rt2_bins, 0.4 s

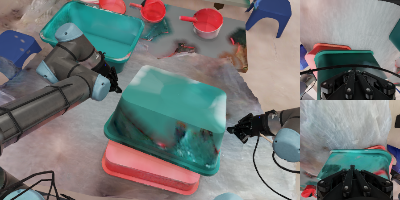R 447 -283 199, 15 48 -87, -95 31 0, 1. L 495 188 202, 6 -50 -87, 99 11 0, 0. Camera -6 1 956, 55 6 -84, 24 -97 9

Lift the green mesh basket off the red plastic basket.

0 126 131 125 128 128 128 255 126 126 125 128 128 128 255
